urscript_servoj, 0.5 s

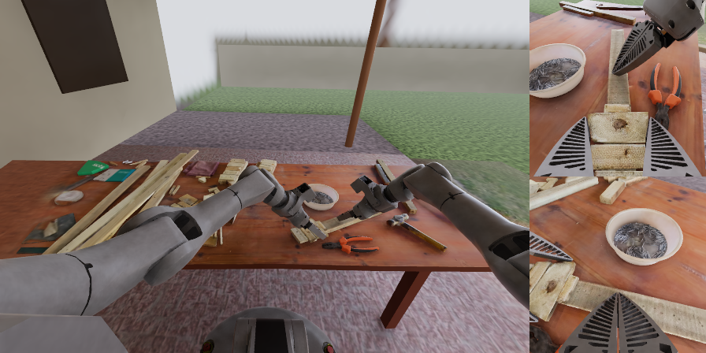R joints -48 -38 -26 -69 5 -46 52, 431 -283 36, 45 36 -81, 63 -78 0, 0. L joints 39 2 47 -58 -3 42 -40, 381 -170 33, 28 -61 -74, -91 -41 -1, 99. Base. Camera -236 24 615, 86 0 -51, 1 -100 1
servoj([-0.8358, -0.6675, -0.4532, -1.2066, 0.0935, -0.8034, 0.9025]) # right
rq_move(255) # right
servoj([0.6819, 0.0285, 0.8141, -1.0119, -0.0513, 0.7304, -0.7024]) # left
rq_move(44) # left
set_base([0.000, 0.000, 0.0000])

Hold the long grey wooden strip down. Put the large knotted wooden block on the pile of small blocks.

servoj([-0.8369, -0.6672, -0.4550, -1.2067, 0.0954, -0.8111, 0.9003]) # right
servoj([0.6805, 0.0410, 0.8132, -1.0658, -0.0517, 0.7798, -0.7140]) # left
rq_move(90) # left
